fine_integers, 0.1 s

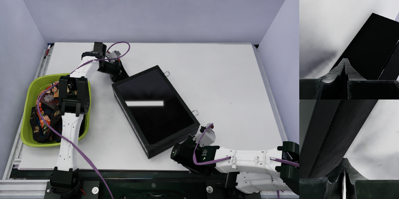R 167 -111 44, 74 6 -68, -43 -74 -53, 0. L 514 104 28, 13 -80 -59, 11 -58 81, 0. Camera -162 12 949, 52 0 -85, -1 -100 0
16702,-11081,4368,-24347,9135,-10373,0,51375,10351,2782,21934,1888,821,0

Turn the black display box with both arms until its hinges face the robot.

17888,-10245,4598,-24252,9004,-10458,56,49610,9471,5108,21684,1830,687,0
